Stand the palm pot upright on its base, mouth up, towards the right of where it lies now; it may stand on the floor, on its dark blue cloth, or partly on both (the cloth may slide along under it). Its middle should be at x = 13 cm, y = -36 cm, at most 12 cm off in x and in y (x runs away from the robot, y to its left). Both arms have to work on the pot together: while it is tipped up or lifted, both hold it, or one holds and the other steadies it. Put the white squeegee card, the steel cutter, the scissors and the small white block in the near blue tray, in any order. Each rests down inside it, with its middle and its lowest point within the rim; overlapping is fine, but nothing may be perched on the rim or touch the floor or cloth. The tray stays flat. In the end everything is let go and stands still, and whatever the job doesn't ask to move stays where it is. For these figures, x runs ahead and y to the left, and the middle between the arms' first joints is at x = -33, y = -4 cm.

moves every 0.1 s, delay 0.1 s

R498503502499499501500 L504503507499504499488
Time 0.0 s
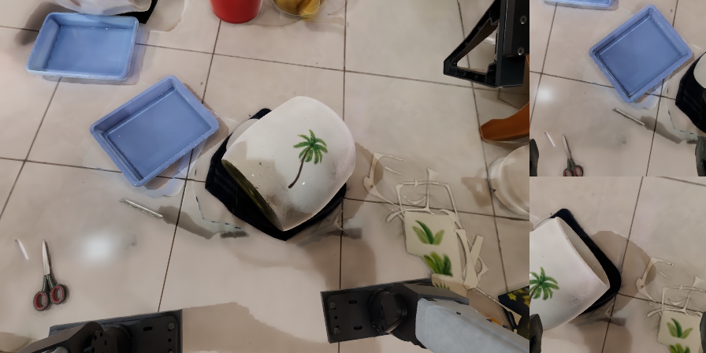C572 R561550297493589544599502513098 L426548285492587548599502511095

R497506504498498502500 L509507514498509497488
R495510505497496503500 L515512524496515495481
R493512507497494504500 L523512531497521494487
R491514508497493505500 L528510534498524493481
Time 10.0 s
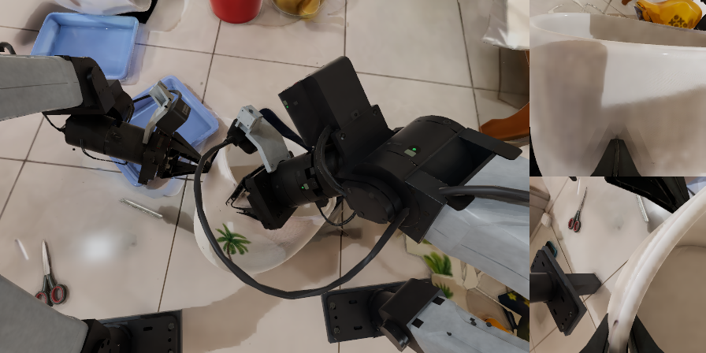C572 R492590267429570491552560560011 L482602285592537484507446416000

R494478499503501507490 L498504498
R494478499503499507490 L498503499
R494479499503498507490 L499502499
R493480499504496507490 L499503499
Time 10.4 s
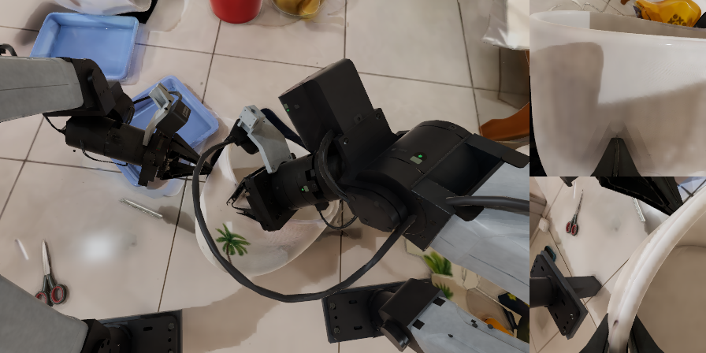C572 R493590267429570493555561557011 L482603284592537484506446416000

R493482499504496507490 L499503500
R493485499503496506490 L499502500
R494486500503496505490 L499502500
R494486500503496505490 L499502500
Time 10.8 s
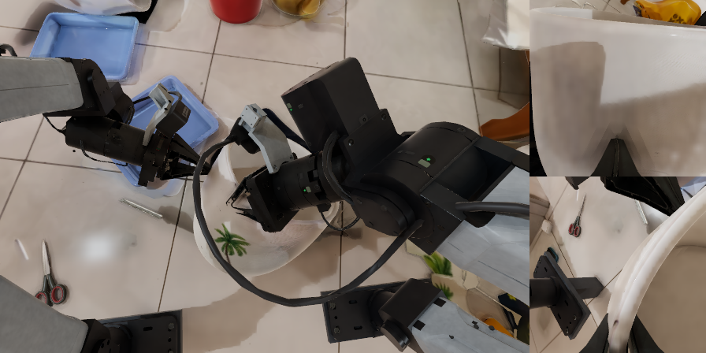C572 R492589267428570494554561557011 L482603284592537484507446416000

R494487500503496505490 L499502500
R494487500503497505490
R495488501503497504490
R495489501503498504490
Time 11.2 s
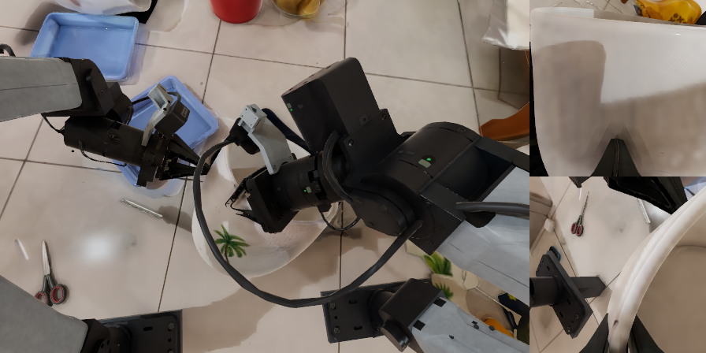C572 R492588266428569493553562558011 L481603284591537484507446416000

R495489502503498504490
R496490502503498503490
R496491502503499503490
R496492502503499502490 L501501500
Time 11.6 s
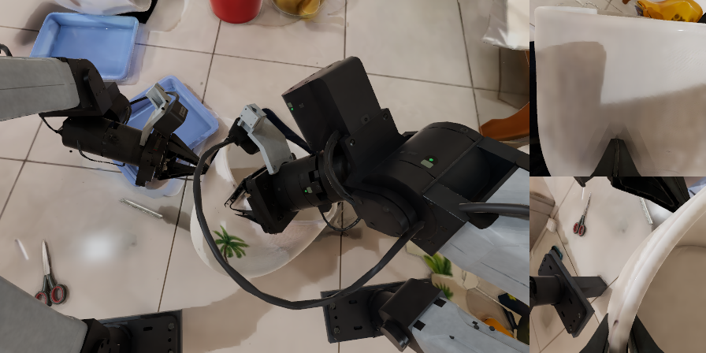C572 R492588266427568492552562558011 L481603284592537485508446416000

R496493502502499502490 L502501500
R497493502502499502490 L502502500
R497494502502499502490 L502502499
R497494502 L502502499
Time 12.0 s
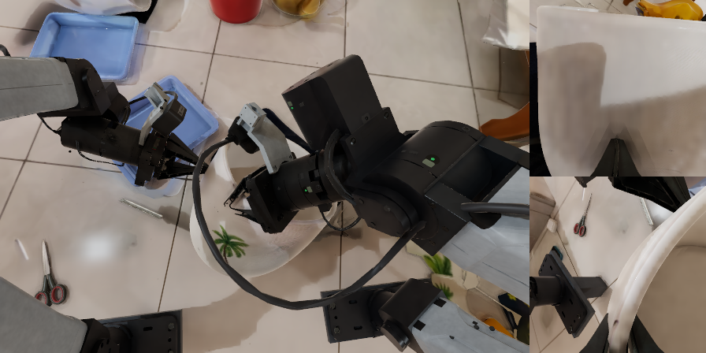C572 R492587266427568493552562559011 L481603285592537485508446416000

R501497504504498500490 L512504503500500500500
R505500507505497499490 L521506507500499500500
R513503516507496497490 L531504513497498499500
R519505523508495495490 L537500515493498498500
R522506529508493495490 L539497519491498497500
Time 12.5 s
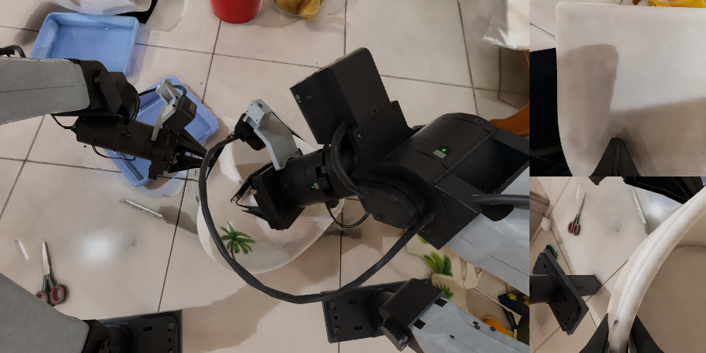C572 R497587270431572494555558560011 L487606292592539490510453412000

R521508533509492496490 L538497522490498497500
R523512535508491496490 L540498522489498496500
R525514533507491496490 L542500519487499496500
R526514532506491496490 L543501517486500497500
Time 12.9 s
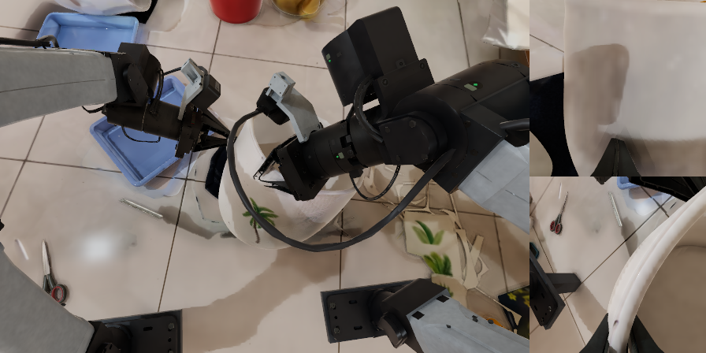C572 R505587280434575496556552565011 L496606304592538493512455411000

R526515531505491497490 L544501516487500497500
R526515530505491497490 L545501515487501496500
R527516529504490497490 L545502513487501497500
R527517528504490497490 L546503511487502497500
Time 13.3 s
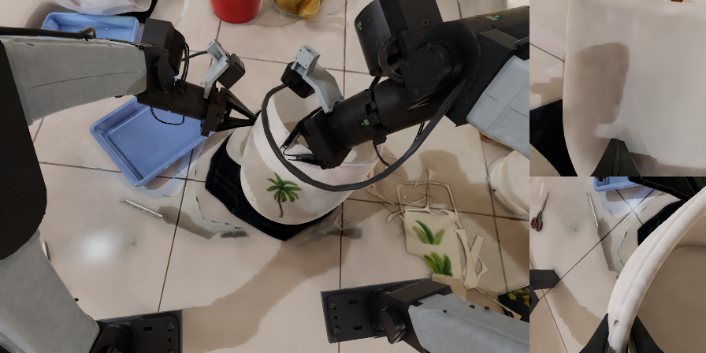C572 R513588290437577498556548568011 L504606314593537496514455412000

R528518528504490496490 L547504510487502497500
R529519528504490496490 L549504509487503496500
R530519527503490496490 L550505508487503496500
R531520525503490496490 L551506506487504496500
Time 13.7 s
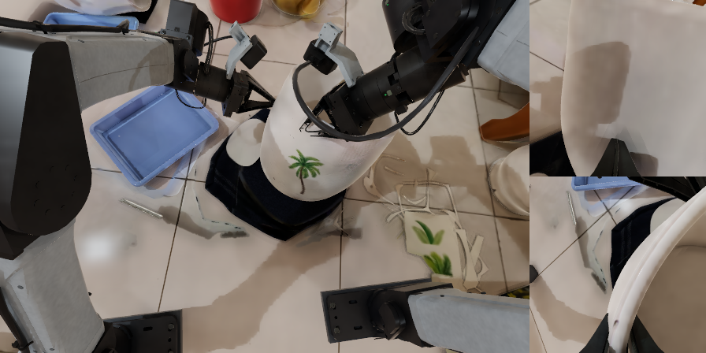C572 R523589300440580499555543572011 L513607325593537499517454413000

R531521524502490496490 L552506505487504496500
R531521523502490496490 L553506504488505496500
R531521522502491496490 L554506503488505496500
R531522520501490497490 L555506502489506495500
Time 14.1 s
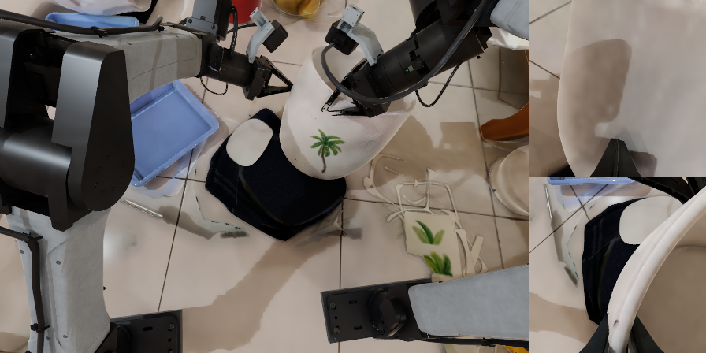C572 R533591311443582500553536576011 L522608335593537501520452415000

R531522519500490497490 L556506501490506495500
R530523517500490497490 L556507500490506495500
R530525514501489497490 L556508499490506495500
R528528509501488497490 L554509496491505496500
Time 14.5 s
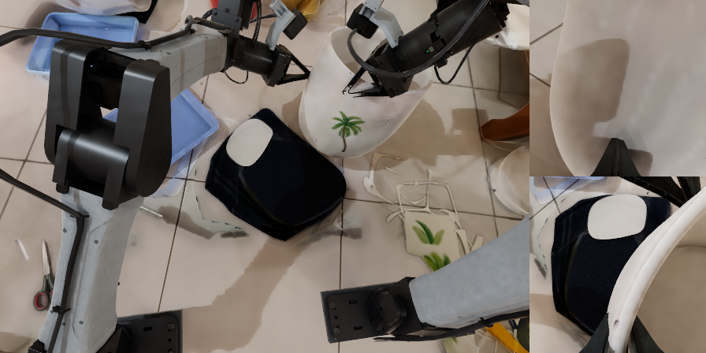C572 R544593322447585504552529581011 L532610345594535503521449416000

R525532502500486497490 L551511494492503496500
R518537492499485498490 L544515491493501497500
R513542486499485498490 L538518489494499498500
R506544478498485498490 L530518483494499498500
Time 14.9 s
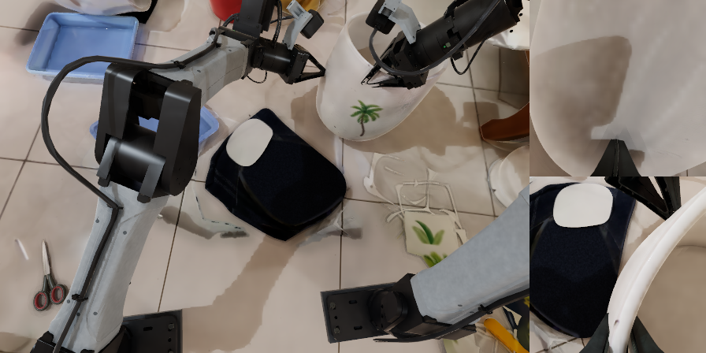C572 R554598329451586509547517587011 L540614349594533506523448418000

R501546470497485499490 L523520477493499499500
R497549460494485499490 L518524470491499500500
R494549451491487500490 L516514472494499500500
R493544450490488500490 L515501477497498499500
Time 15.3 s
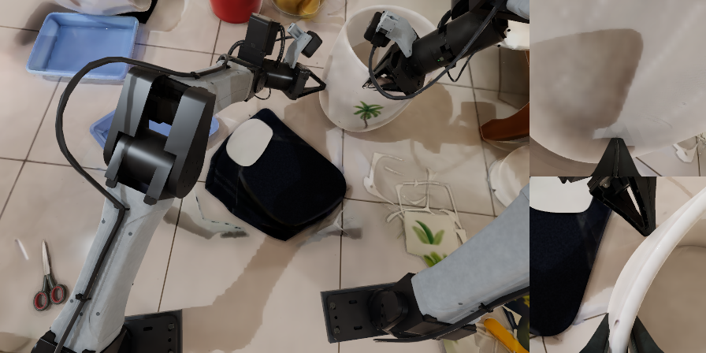C572 R556606330453587513538507592011 L542627344594534508527443422000

R494538452492489500490 L515489483500497498500
R495529455491490500490 L509479492502497498500
R495524457490492500490 L504472497502498498500
R496519459489494499490 L503467502504500497500
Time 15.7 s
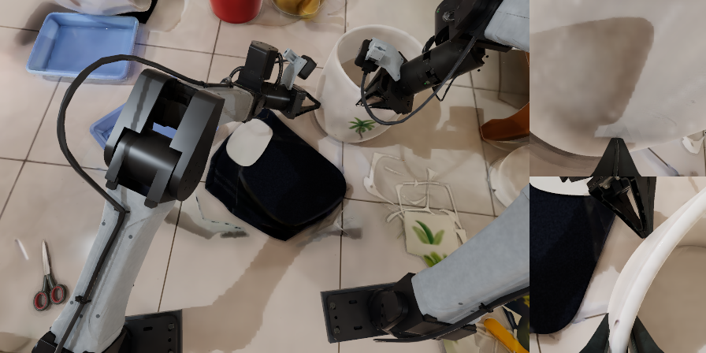C572 R556613327453587511532506594011 L541633340593536511532441426000

R497520458488496499490 L500467504505500497500
R498521457487496498490 L498468506505500497500
R498521457487496498490 L496469507505499497500
R499522456486497498490 L495469508505499497500
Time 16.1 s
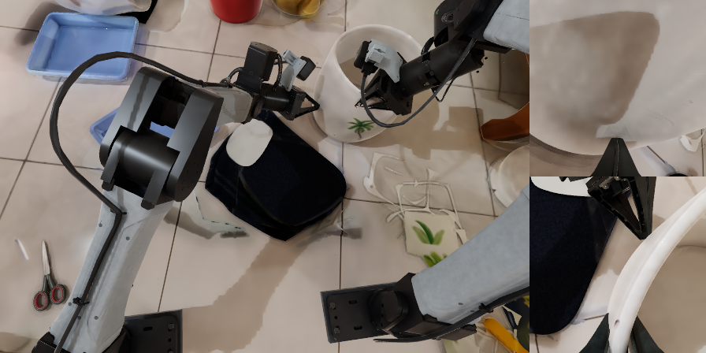C572 R556613327452587511531505595011 L540633339592536511532441426000

R500523455485497497490 L494470508505499497500
R500524455485498497490 L492471510505499497500
R501524455485498497490 L491471511505499497500
R501524455485498497490 L492471511505499497500
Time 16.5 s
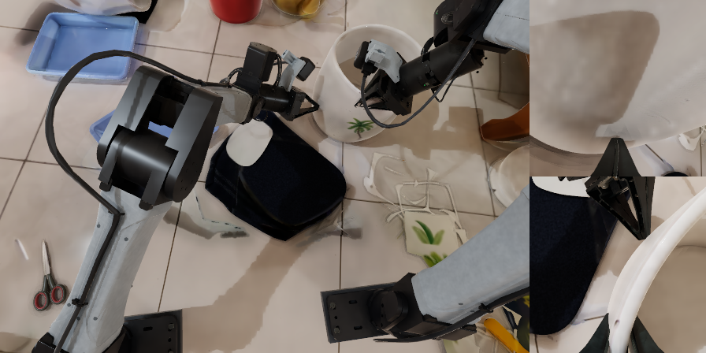C572 R555613327452587511530505595011 L540633339592536512533441426000

R501524455485498497490 L493471510505499497500
R501524455484498497490 L495471509505500497500
R501524455484498497490 L496471508505500497500
R501524458485499497490 L496471509505500497500
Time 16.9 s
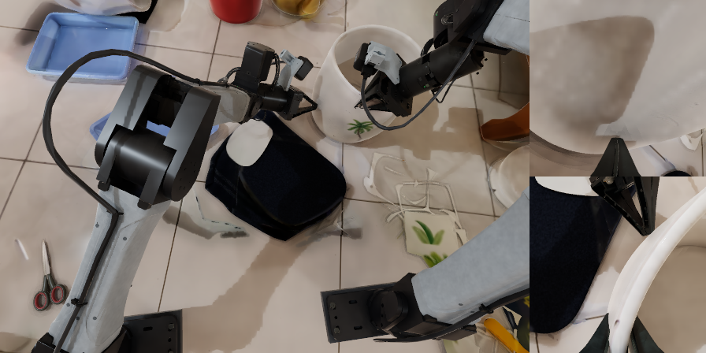C572 R555613325452587509528505596011 L539632340592536512533441426000

R501523463485501497490 L497474508505500497500
R502522469486502498490 L499482504503500498500
R502522475487503498490 L500493501
R502521479488503498490 L501501498
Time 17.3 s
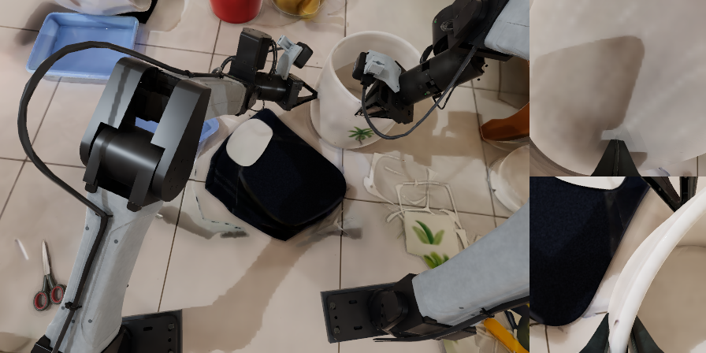C572 R555613321453588507526506596011 L538625342593533514532443424000

R502520481488503499490 L501503498
R502519483489503499490 L502503499
R502519483489503498490 L501503499
R502519484489503499490 L501503499
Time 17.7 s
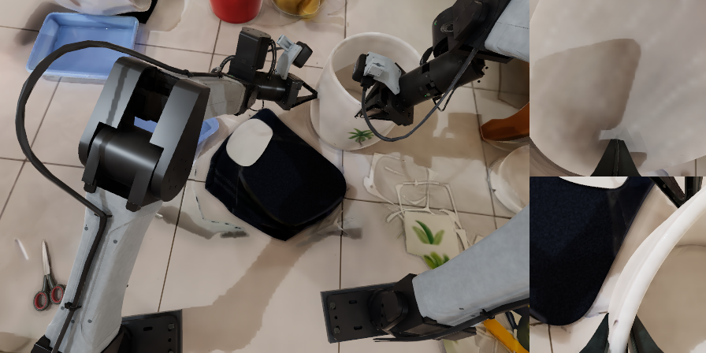C572 R555613321453588507526507596010 L537625342593533514531443424000

R502519485490502498490 L501503499
R502519486490502498490 L501503500
R502518486491502498491 L501503500
R502518486491502498491 L500502501
R502518487491502498491 L500502501
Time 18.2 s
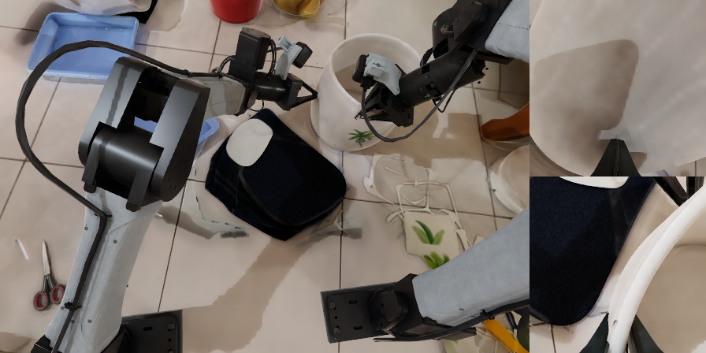C572 R555613320453588507527508596010 L537625342593533514531443424000

R502518487491501498491 L500502501
R502518488491501498491 L500502501
R502518488491501498491
R503518489492501498491
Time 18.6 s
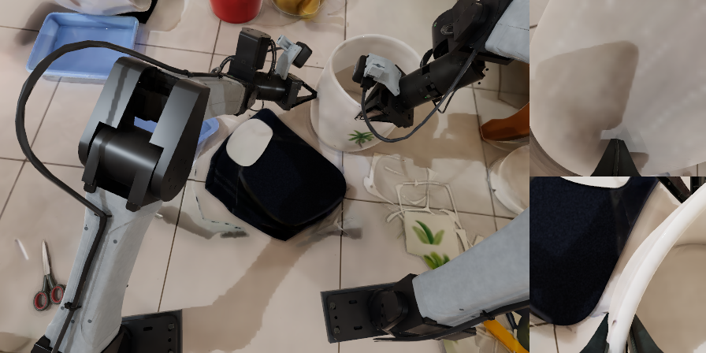C572 R555613319452588506527508596010 L537625342593534515532444424000

R503518490492501498491
R503518490492501498491
R503518490492501498540 L498501500
R503518490492501498540 L496501499
R507511495495501498537 L488502497500500501514
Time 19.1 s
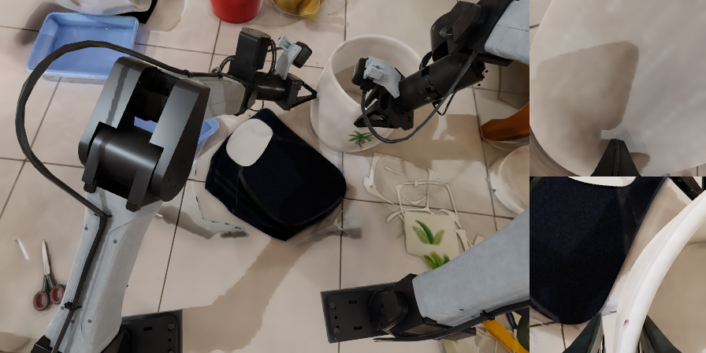C572 R554615315451587500528515595048 L537625342593534515532443424000

R511500504499500497512 L479502494499500503506
R516485505501500497505 L469502490498499510509
R521475507503500497500 L463495490499499515505
R527467511506500497500 L464487493503498518515
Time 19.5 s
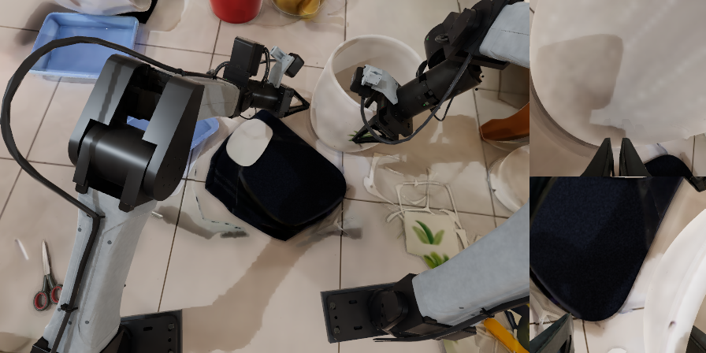C572 R555612312451587494528522593059 L529631336588547510541439433015

R531461511507499496500 L466486495506498519511
R532459507508499496505 L469493493505498521516
R532460502509498495505 L469499491503498523511
R529464493510498495513 L468503490502497524516
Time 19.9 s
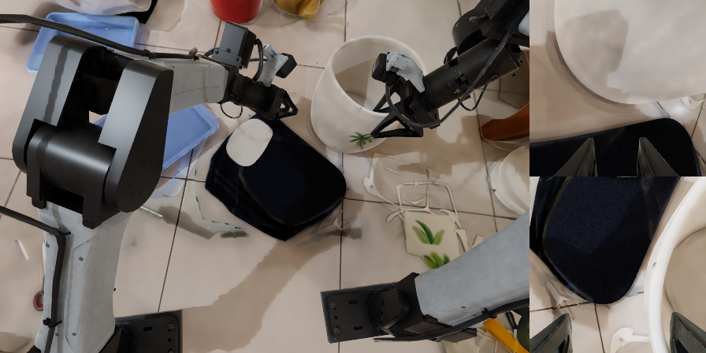C572 R561604311449586493529525592064 L521629332577563510553446435033

R527467485510498495510 L468502490501497524511
R524472482510497495514 L469501490501497524516
R519481479508497496510 L470501489501498524511
R516487480507496496512 L470502487500498524516
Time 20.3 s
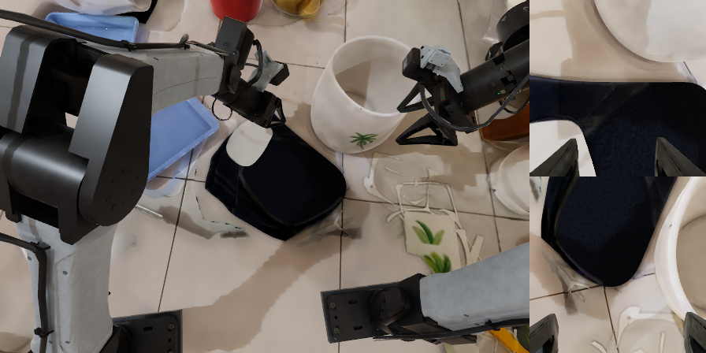C572 R566596304450587496530521593083 L511631327558581509568458440054

R515488480506497496507 L470503486499498525511
R514488483506497496509 L472504485498498525516
R514489486506497496506 L473504485498498525511
R513491490506497496506 L474503487499498524515
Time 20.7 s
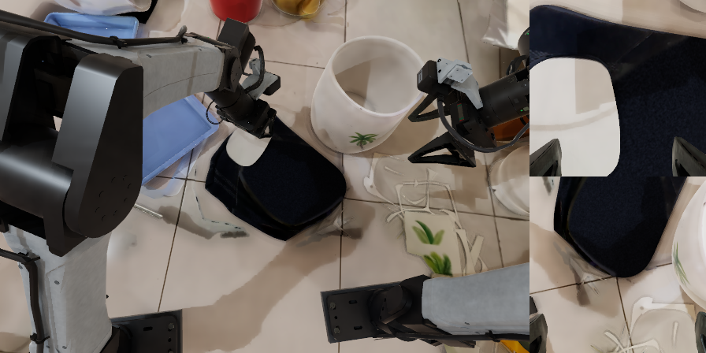C572 R569593296450587496529521593096 L501635319532595503579474444077

R512492492506497496500 L475501491500498523511
R510493496506497496500 L482497496501498516506
R509494499505498496500 L485497499502498514508
R508495501505498496500 L487497499501498513508
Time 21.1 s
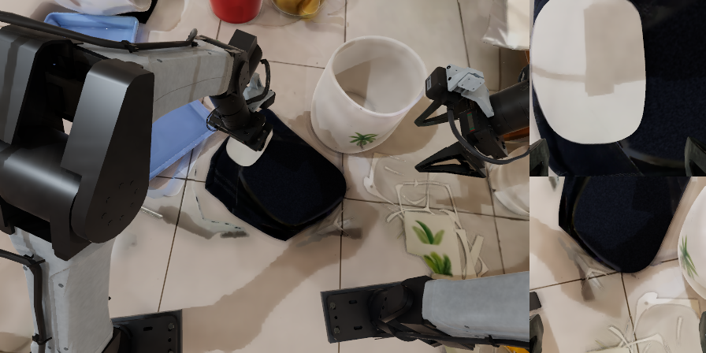C572 R570593294450587497529520594097 L495638316516599500583486446089

R508495502505498496500 L489498498501498512500
R508495502505498496500 L492499500502498510505
R508495502505498496500 L493501501502498508505
R507496502504499496500 L493502500500499507500
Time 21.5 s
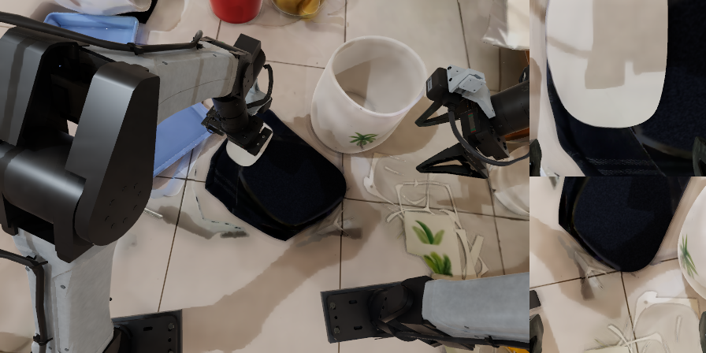C572 R570592294451587497528518594097 L492638314507600500585494447097

R505497503503499497500 L494504498499499507500
R504499503 L496506499500499506500
R502499503 L498509500500499505500
R502499503 L499509500500500503500
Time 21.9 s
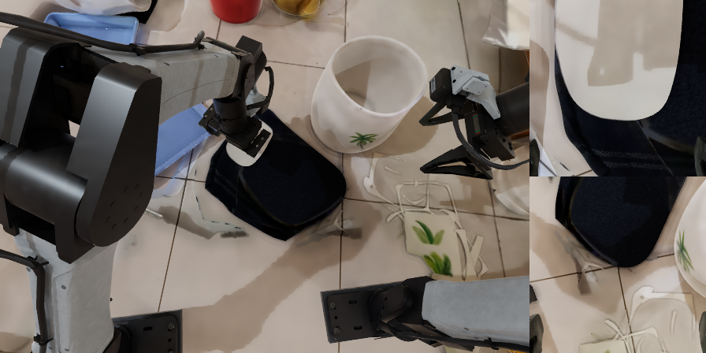C572 R571592294453588498527516595097 L490638314502600499586498448097

R501498503 L499509500
R501498503 L499509499
R501498503 L499509498
R501499502 L499509498
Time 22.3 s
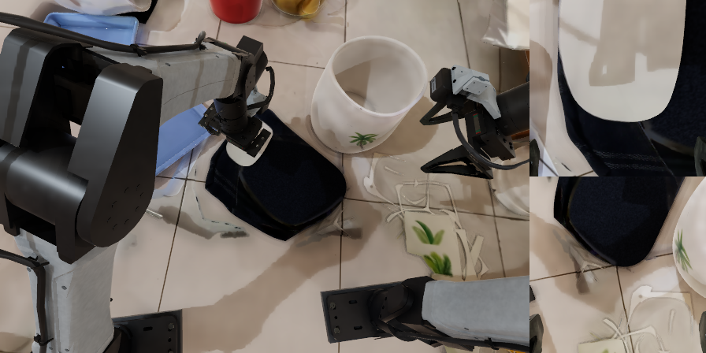C572 R572592294454589499527516595097 L490638314501600500586499448097

L499509498
L500507498
L501503500
hold
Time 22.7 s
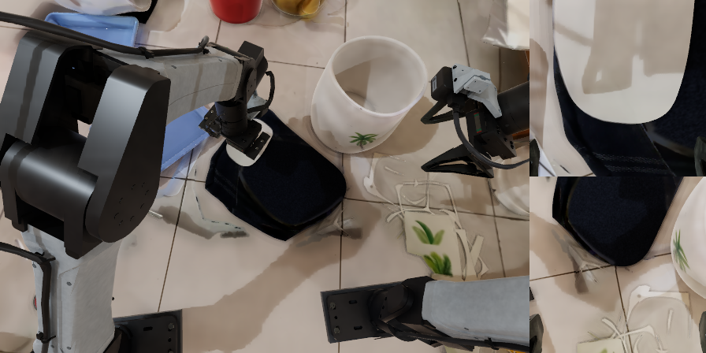C572 R572592295454589499528515595097 L490641313500600499585499448097

hold
hold
hold
hold
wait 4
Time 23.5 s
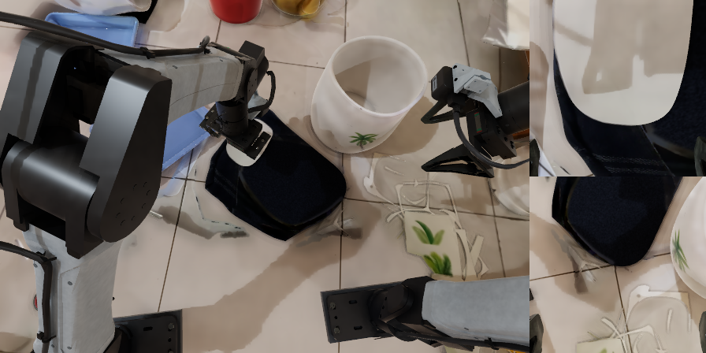C572 R572592295454589499528515595097 L490641314500600500585500448097

hold
L501504499
L501508498500499500500
L502514497
L502517494
L500517491
L498516490497499502500
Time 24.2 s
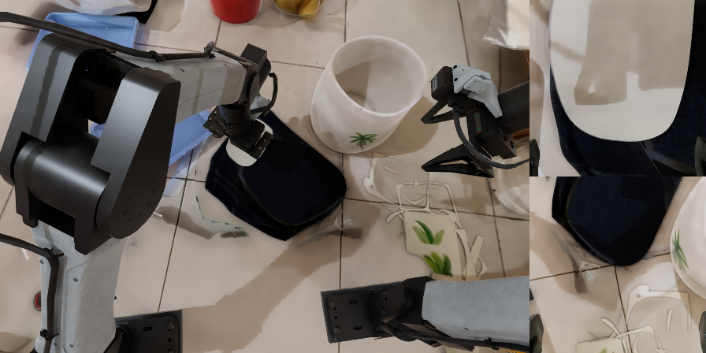C572 R572592295454589499528515595098 L492644315501600502586500448097

L496515490497499502500
L496515490497499502500
L496514490497499501500
L496514489497499501500
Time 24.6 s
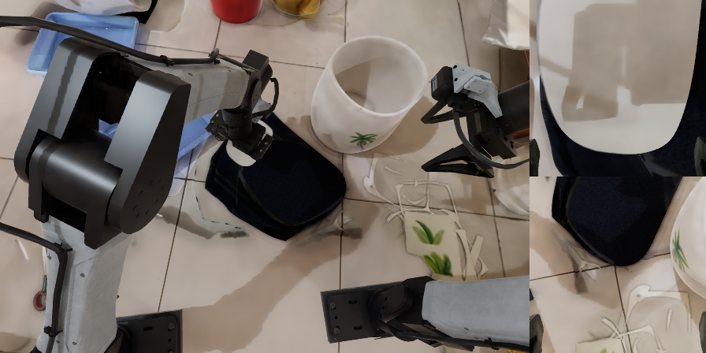C572 R572592295454589499528515595098 L493647315501600502586500449097

L496515489497499501500
L495513488497500502500
L495510487496500502500
L495508488497500502500
